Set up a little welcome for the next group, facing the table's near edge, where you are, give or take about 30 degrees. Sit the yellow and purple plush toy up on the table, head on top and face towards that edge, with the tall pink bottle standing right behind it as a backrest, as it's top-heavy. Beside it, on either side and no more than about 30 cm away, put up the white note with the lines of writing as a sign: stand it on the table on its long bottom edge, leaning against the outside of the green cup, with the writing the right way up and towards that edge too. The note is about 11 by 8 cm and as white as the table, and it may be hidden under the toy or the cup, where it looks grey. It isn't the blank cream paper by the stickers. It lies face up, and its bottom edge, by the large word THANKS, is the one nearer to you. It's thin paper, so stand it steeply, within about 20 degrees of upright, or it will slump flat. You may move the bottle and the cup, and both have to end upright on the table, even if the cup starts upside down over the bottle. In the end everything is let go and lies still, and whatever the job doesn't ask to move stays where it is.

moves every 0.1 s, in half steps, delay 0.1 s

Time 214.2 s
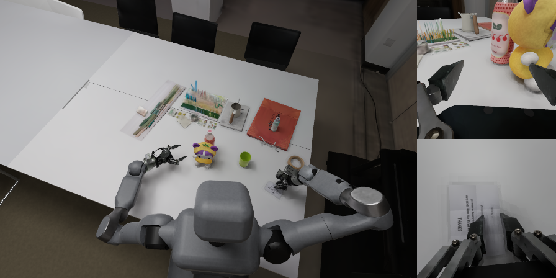C558 R613825365473595516553500585016e644687291 L472804416586513549550500413087e396781290

R500502498500500500492
R500500500500500500492
R500500500500500500492
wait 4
R500484500
R500468500
R488438514506496500492
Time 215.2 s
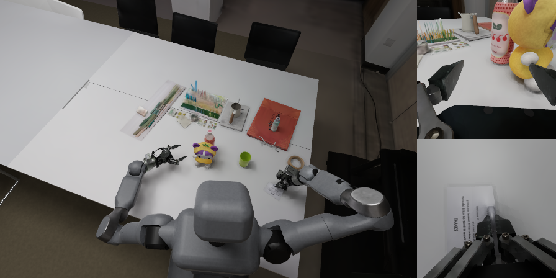C558 R613823365473595516553500585008e644686290 L472804416586513549550500413087e396781290

R478418526512492498492
R462428540520488496492
R452450546524486496492
R450468540522486498492e508510482
R446466540528486496492e512514476
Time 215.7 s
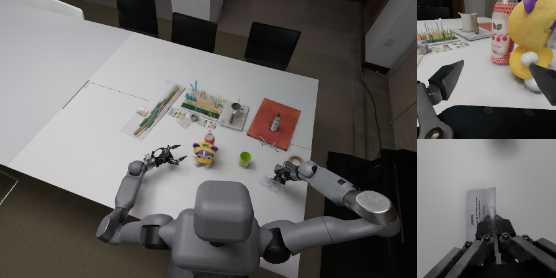C558 R606810372474593526545487588008e642680285 L472804416586513549550500413087e396781290

R442462542534486496492
R456474522520490498492
R464482514522492496492
R460476522532490490492
R448478512534488490492
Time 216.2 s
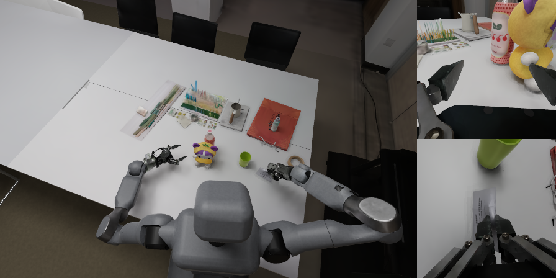C558 R596803381476585547535463586008e644682280 L472804416586513549550500413087e396781290

R450482508534488490492
R454490502534490488492
R454494498534492488492e520542498
R452504494532494488492e524560506
R452508492532494488492
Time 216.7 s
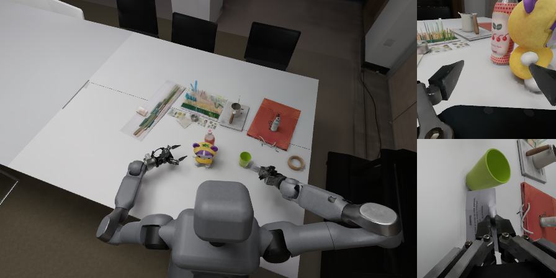C558 R586798384481568571522433571008e647689279 L472804416586513549550500413087e396781290

R446512492532494486492
R444518492530496486492
R440526492528498486492
R442528494526498486492e479552638
R442528492522496488492e469538640
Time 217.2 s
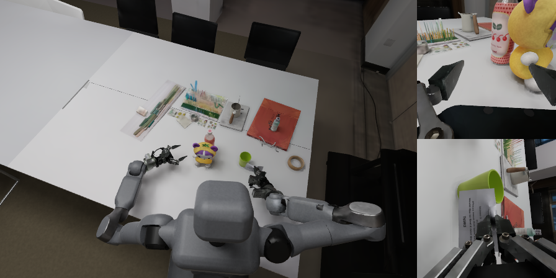C558 R576798386487546588509413548008e651708289 L472804416586513549550500413087e396781290

R444534488514494490492
R456530492508496492492
R464518498506496490492e431496621
R472514496506496492492e443504588
R476510498506496494492
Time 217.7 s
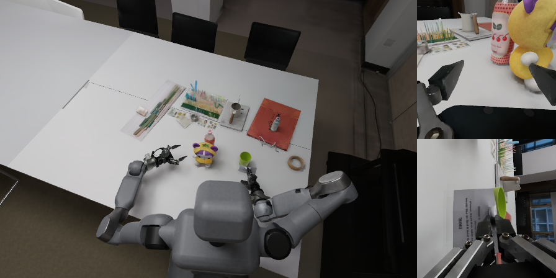C558 R567802385490536593502407536008e639711321 L472804416586513549550500413087e396781290

R482514498504498496492
R482510500506498496492
R482508500506498496492
R484506500
R490504500
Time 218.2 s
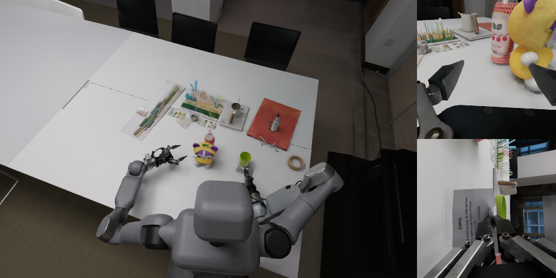C558 R563804385490532594498405532008e631715332 L472804416586513549550500413087e396781290

R496500502e488502512
Re490502510
hold
hold
hold
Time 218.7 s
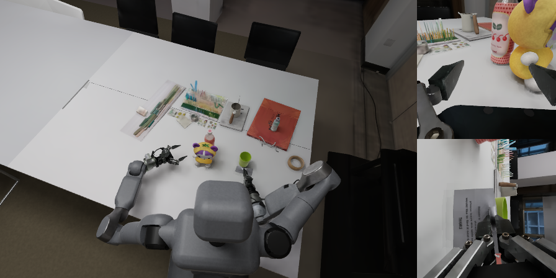C558 R562805385489532594498405532008e629715334 L472804416586513549550500413087e396781290

hold
hold
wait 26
R502502506
R502506512
R504508520
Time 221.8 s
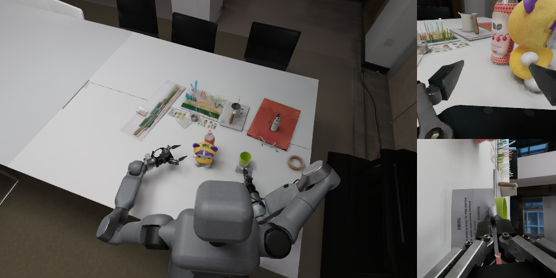C558 R563805385490531594498405531008e629715334 L472804416586513549550500413087e396781290

R504506522
R502504520
R502504516
R500502510e486496514
R500502510e484496514
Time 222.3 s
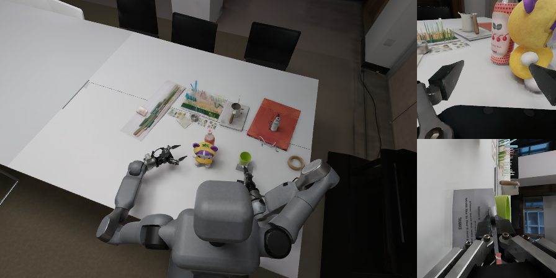C558 R564807390490532594498405532008e627714335 L472804416586513549550500413087e396781290

R500506510
R502510512
R502508508
R500504502500500498514
R498502500500500498514
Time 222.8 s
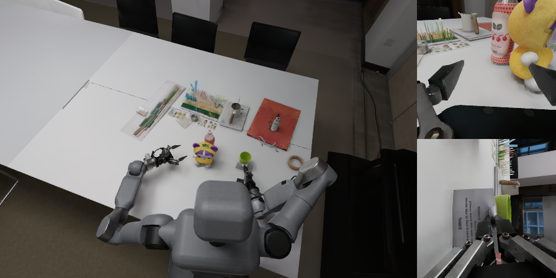C558 R564808392490531594497405531009e625713337 L472804416586513549550500413087e396781290

R498502500500500500512
hold
hold
hold
hold
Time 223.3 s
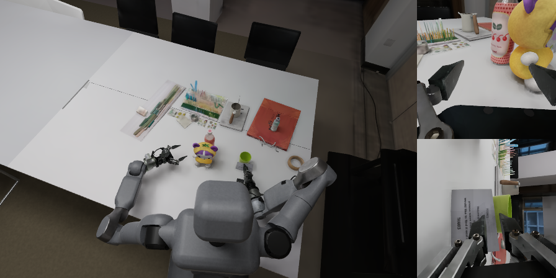C558 R564808392490531594497405531021e625713337 L472804416586513549550500413087e396781290

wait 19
R500496490
R502492482
R502488466
R504486458
R504486460
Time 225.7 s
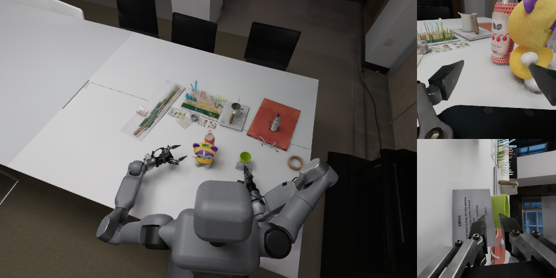C558 R564806388490531595497405531021e627714336 L472804416586513549550500413087e396781290

R504494476
R504494482
R504492480
R502492480
R502494482
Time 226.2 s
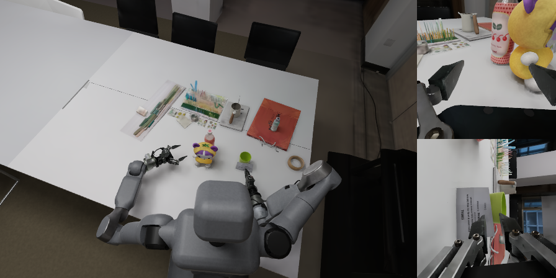C558 R565804382490531595497405531021e629714333 L472804416586513549550500413087e396781290

R502494484
R504496484
R504496484
R502498486
R502500492
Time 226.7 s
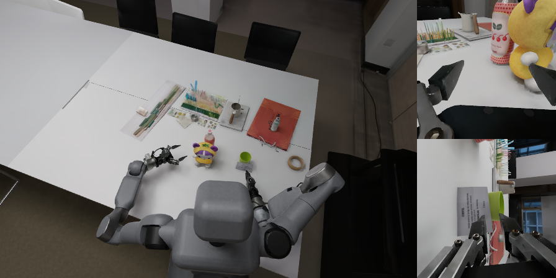C558 R565802379490531595497405531021e632714331 L472804416586513549550500413087e396781290

hold
hold
hold
hold
hold
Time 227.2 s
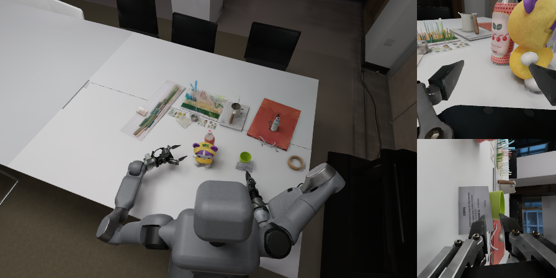C558 R566803378490531594497405531021e632714330 L472804416586513549550500413087e396781290

hold
hold
hold
hold
hold
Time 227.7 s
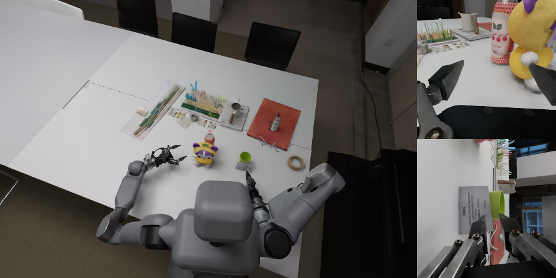C558 R566802378490531594497405531021e632714330 L472804416586513549550500413087e396781290

hold
hold
hold
hold
hold
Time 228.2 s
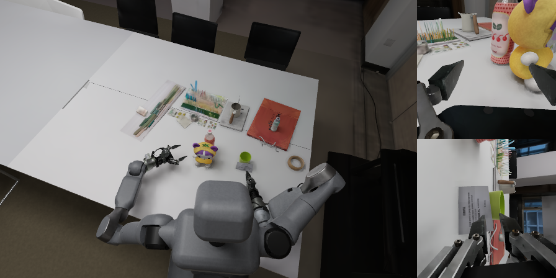C558 R566802378490531594497405531021e632714330 L472804416586513549550500413087e396781290

done
